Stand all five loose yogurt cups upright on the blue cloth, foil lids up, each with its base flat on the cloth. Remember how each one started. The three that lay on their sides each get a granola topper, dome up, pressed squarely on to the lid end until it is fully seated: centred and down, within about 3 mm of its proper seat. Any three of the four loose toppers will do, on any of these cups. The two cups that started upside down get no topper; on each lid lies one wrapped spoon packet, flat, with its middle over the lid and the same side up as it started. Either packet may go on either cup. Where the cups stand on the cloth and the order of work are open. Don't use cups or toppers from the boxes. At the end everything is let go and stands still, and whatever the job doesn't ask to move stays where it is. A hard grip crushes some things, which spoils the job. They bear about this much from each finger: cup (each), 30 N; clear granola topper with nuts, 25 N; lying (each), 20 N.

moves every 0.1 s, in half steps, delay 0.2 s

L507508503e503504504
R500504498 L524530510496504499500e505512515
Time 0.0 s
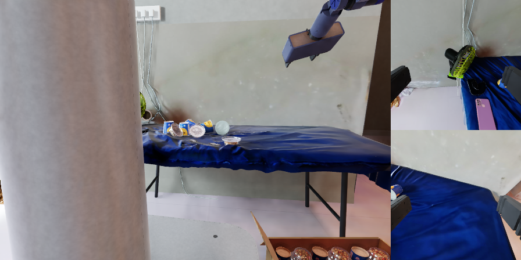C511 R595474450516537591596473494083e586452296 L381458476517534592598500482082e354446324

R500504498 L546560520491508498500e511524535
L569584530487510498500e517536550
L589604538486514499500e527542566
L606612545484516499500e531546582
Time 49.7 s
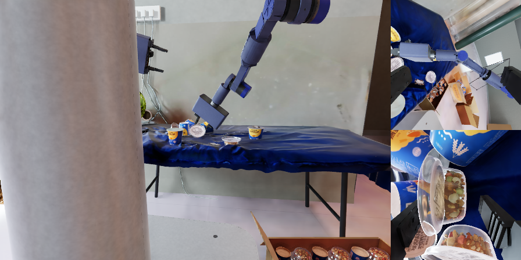C511 R505547503459578548576558472047e554448393 L468470481596526507527413458081e377464392

R499504504
hold
hold
hold
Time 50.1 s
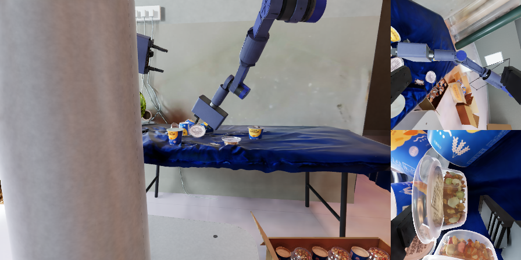C511 R504548504459578548576558472047e553447395 L468470481596526507527413458081e377464392

hold
R500500500500500500495
R500500498500500500495
R500500500500500500493
R500500500500500500493
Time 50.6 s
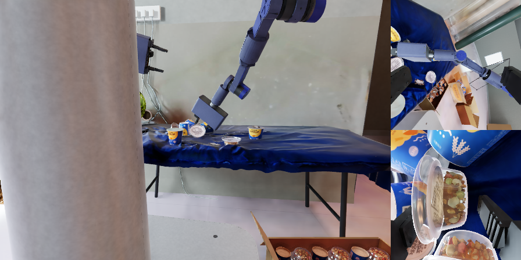C511 R504548504459577548576558472044e553447396 L468470481596526507527413458081e377464392

R500500500500500500493
R500500500500500500493
R500500500500500500493
R500500500500500500493
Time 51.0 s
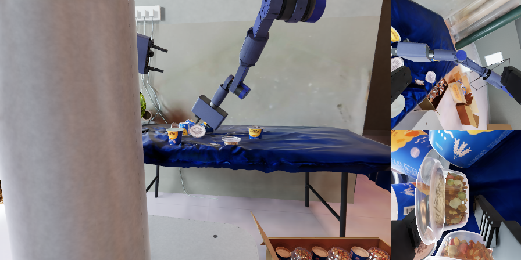C511 R504547504459577548576558472036e553447396 L468470481596526507527413458081e377464392

R500500500500500500493
R500500500500500500493
R500500500500500500493
R500500500500500500495
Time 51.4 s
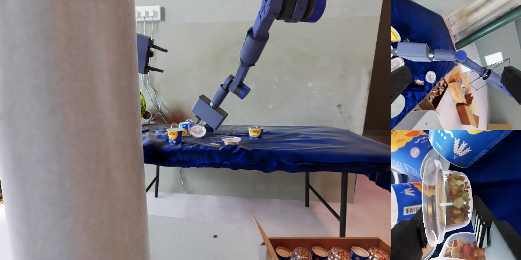C511 R504547504459577548576558472028e553447396 L468470481596526507527413458081e377464392

R500500500500500500495
R500480500500500500506
R500460500
R500426498
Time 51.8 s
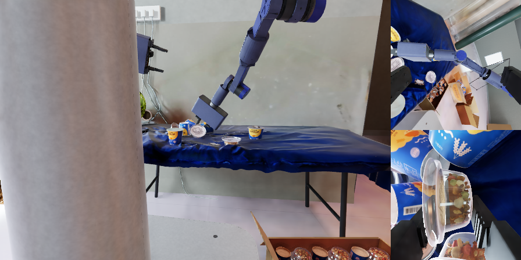C511 R504546504458577548576558472028e554447395 L468470481596526507527413458081e377464392

R501398496
R504438497
R502486500
R499504496
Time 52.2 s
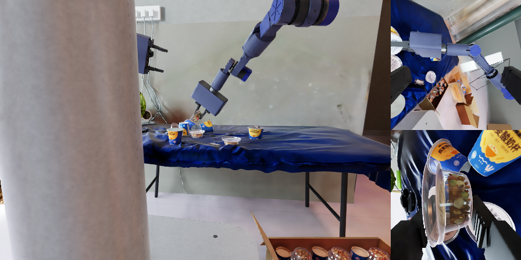C511 R504530505458577548576559472028e557452388 L468470481596526507527413458081e377464392

hold
hold
hold
hold
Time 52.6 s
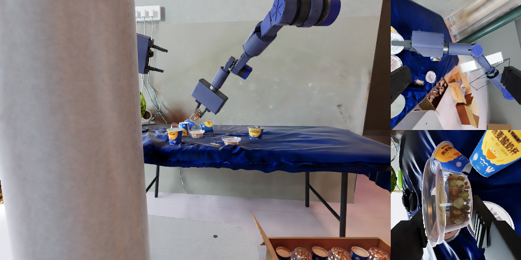C511 R504529504458577548576559472028e557453387 L468470481596526507527413458081e377464392

R489494498499504506500e497504494
R462478493496514521500e488508482
R428456487492526542500e475514466
R405432481487536561500e463518452
R398410478481544575500e452520440
R405388479475548586500e444518431
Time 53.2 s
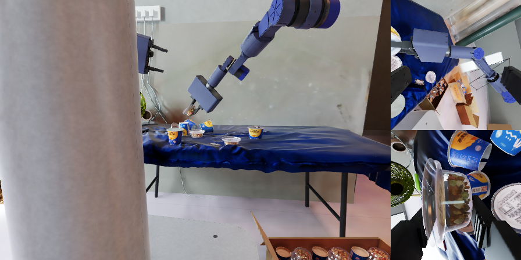C511 R494523502449569551556572459028e554455382 L468470481596526507527413458081e377464392

R425372479471550595500e441514423
R454362484466552602500e438510418
R485366486466550602500e440504420
R514370489466546600500e441498422
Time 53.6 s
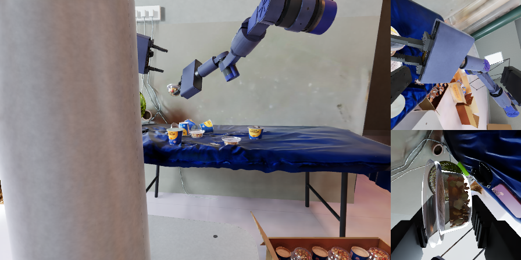C511 R476497498433539563483575436028e543458367 L468470481596526507527413458081e377464392

R541388488469540595500e446492429
R555406488473534584500e452490438
R557426489478528569500e460488448
R549452489485520552500e471490463
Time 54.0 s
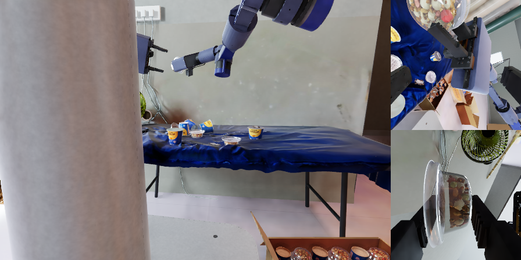C511 R481471496439507579424522439028e531457352 L468470481596526507527413458081e377464392

R531474492492512532500e484494479
R512490498498504511500e493498493
hold
hold
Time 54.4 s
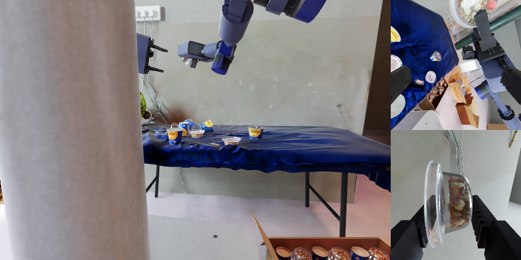C511 R490462494449497586415489449028e526456345 L468470481596526507527413458081e377464392

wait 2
L505498505502496500500e502500498
L521496514504488497500e508500486
L537492524507480495500e516502477
L546486530510474490500e522502465
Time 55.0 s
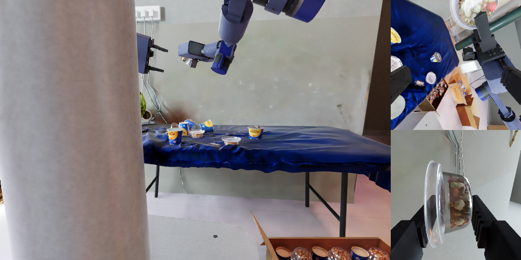C511 R490462494449497586415489449028e526456345 L469470482596526510528413458081e378464391

L545478532510470488500e525500461
L540472531510468488500e525500459
L533470526512470488500e523498461
L522474518510478490500e519498470
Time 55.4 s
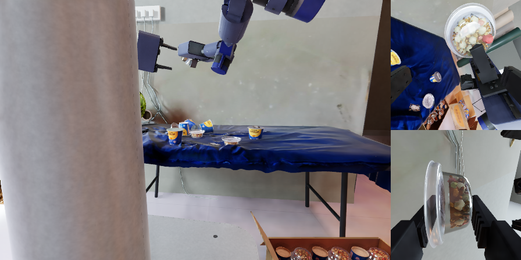C511 R490462494449497586415489449028e526456345 L478466489593517531530414458081e382464385

L512484510505486495500e511498482
L505492503502494498500e505500493
hold
hold
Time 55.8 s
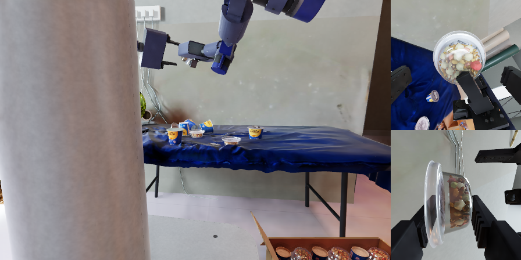C511 R490462494449497586415489449028e526456345 L482462493589510545531415457081e385464379

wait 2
L506500501500500500495
L511500502500500500495
L513500502500500500493
L511500502500500500494
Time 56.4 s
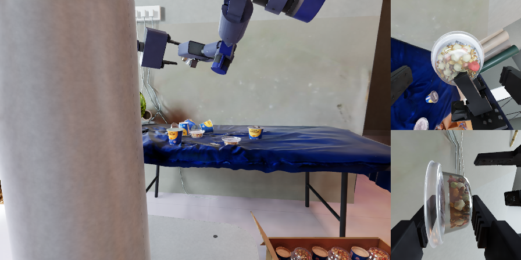C511 R490462494449497586415489449028e526456345 L483461493589510545531415457078e386464379

L511500502
L506500501
L505500503
L505500503
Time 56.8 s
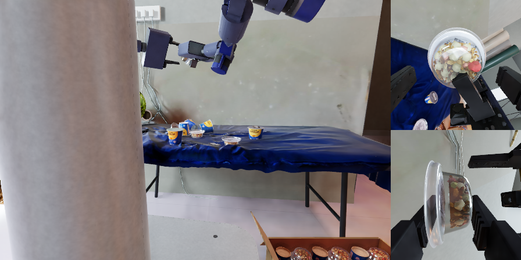C511 R490462494449497586415489449028e526456345 L485462493589510545531415457072e387463380

L507500503
L507502503
L507500505
L507500505
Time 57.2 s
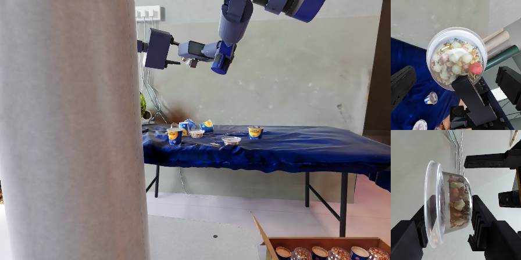C511 R490462494449497586415489449028e526456345 L486462493589510545531415457072e388463380

L507500503
L507500503
L507500503
L507502503
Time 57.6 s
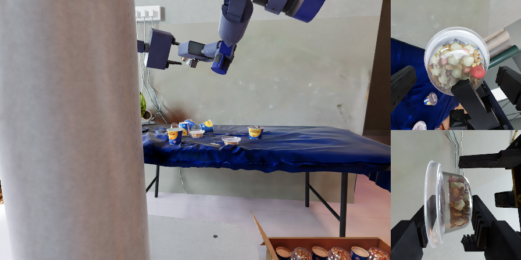C511 R490462494449497586415489449028e526456345 L487462494589510545531415458072e388463381

L507502503
L505500503
hold
hold
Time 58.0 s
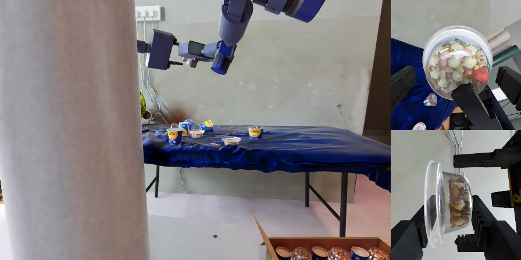C511 R490462494449497586415489449028e526456345 L489462495589510545531415458072e389463382

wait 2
L500500500500500500495
L500498500500500500495
L500500500500500500493
L500500500500500500493
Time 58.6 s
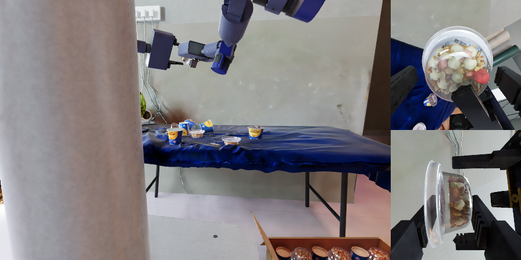C511 R490462494449497586415489449028e526456345 L489462495589510545531415457069e389463382

L500500500500500500493
L500500500500500500493
L500500500500500500493
L498500500500500500493
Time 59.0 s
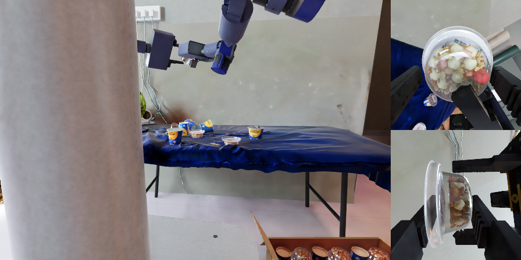C511 R490462494449497586415489449028e526456345 L489462495589510545531415457060e389463382

L500500500500500500493
L500500500500500500493
L500500500500500500495
L500500500500500500495
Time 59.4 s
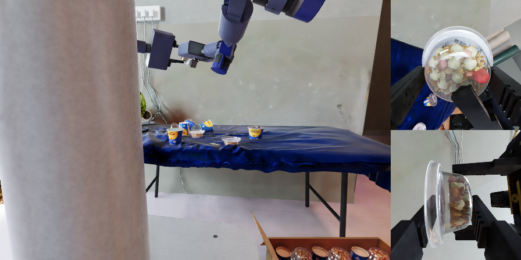C511 R490462494449497586415489449028e526456345 L489462495589510545531415457054e389463382

L500500500500500500506
hold
hold
hold
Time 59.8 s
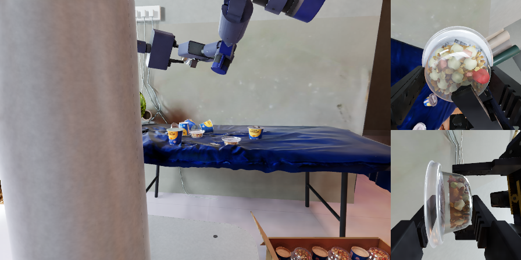C511 R490462494449497586415489449028e526456345 L489462495589510545531415457053e389463382

R500500500500500500540
R500502500500500500540
R500500500500500500540
R500500500500500500525
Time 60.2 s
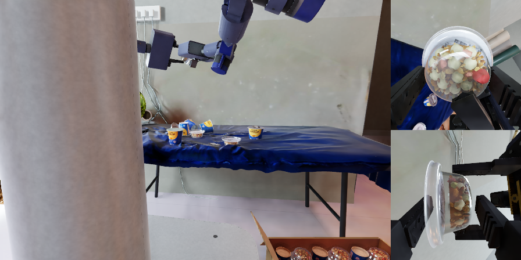C511 R490462494449497586415489449049e526456345 L489462495589510545531415457053e389463382

R500500500500500500508
hold
hold
hold
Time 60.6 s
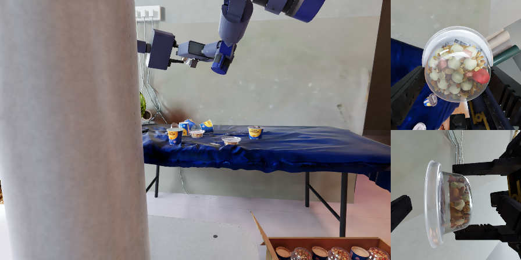C511 R490462494449497586415489449081e526456344 L489462495589510545531415457053e389463382

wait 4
R508502488e502502487
R529504460500502500500e510506455
R551502423500504500500e522506419
R561496391e530502387
R557484369e534492367
R546470365e536482365
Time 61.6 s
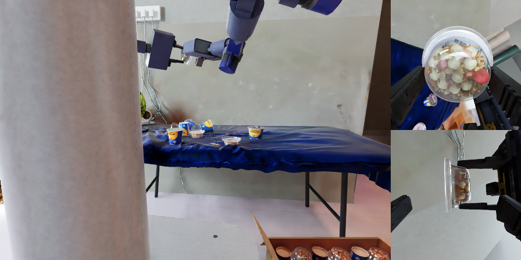C511 R498461483451496587414489450081e528456333 L489462495589510545531415457053e389463382

R532460376e534474378
R518460399500496498500e529472403
R509474437e516480442
R503492475e506492477
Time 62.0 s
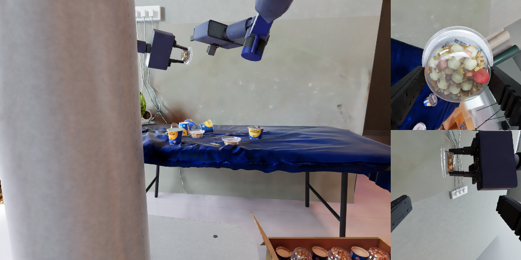C511 R506454457450496587414489450081e535453308 L489462495589510545531415457053e389463382

R499498496
R500500500
hold
hold
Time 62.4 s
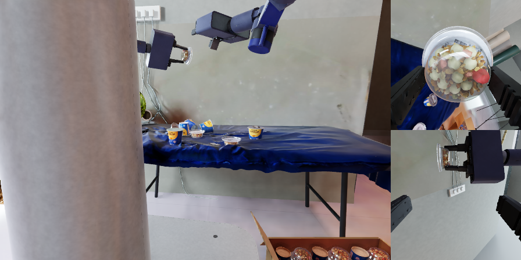C511 R507452451449497586414490449081e537451302 L489462495589510545531415457053e390463382

L512508490501506506500e501500506
L546538461508520521500e505498517
L580576426518538539500e512494532
L593612397525554556500e519490545
L578644382531566569500e523486557
L537666381535574579500e526482562
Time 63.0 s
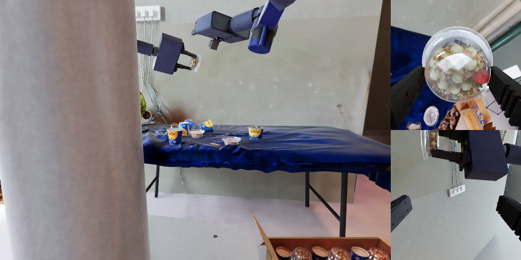C511 R507452451449497586414490449081e537451302 L501474483592527528538427443053e391462387

L483670399536576585500e526478562
L434662431537576589500e528474564
L395638469534568587500e527474558
L375600507531560582500e526474552
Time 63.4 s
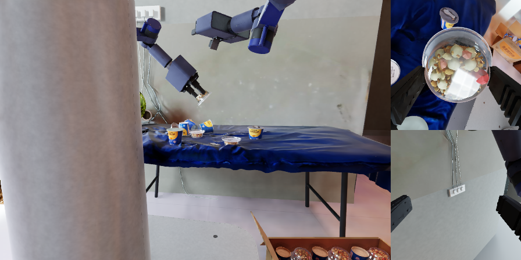C511 R507452451449497586414490449081e537451302 L504510459566575494527469409053e396458399

L379558529525546569500e522476543
L401528535520534555500e516482532
L438512526512518532500e510488519
L480502512504506511500e503496506
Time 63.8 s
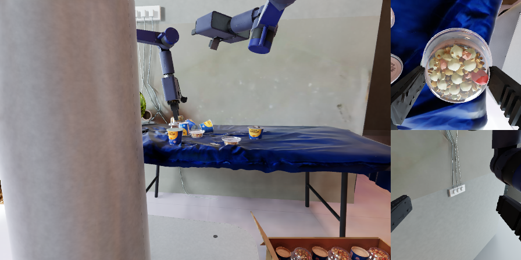C511 R507452451449497586414490449081e537451302 L480529460512599496496497400053e401453409

L496500501
hold
hold
hold
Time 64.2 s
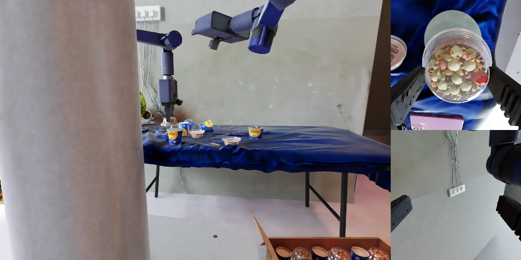C511 R507452451449497586414490449081e537451302 L474530462502600500490500400053e403452411

L502500502
L506500501
L508502501
L506502501
L509502502
L509500502
L509500502
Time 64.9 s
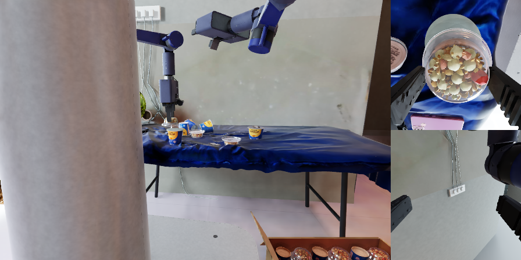C511 R507452451449497586414490449081e537451302 L475530462502600500490500400053e404451412

L506502501
L506502501
L508502501
L508500501500500498500
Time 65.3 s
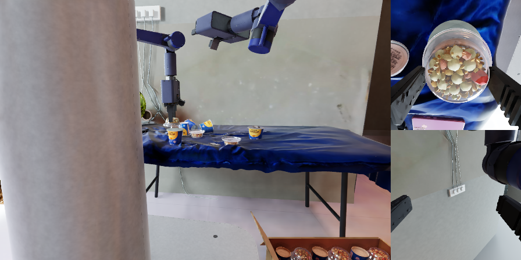C511 R507452451449497586414490449081e537451302 L477531463502600500490500401053e405450412

L508500501
L507502503
L507502503
L504504501
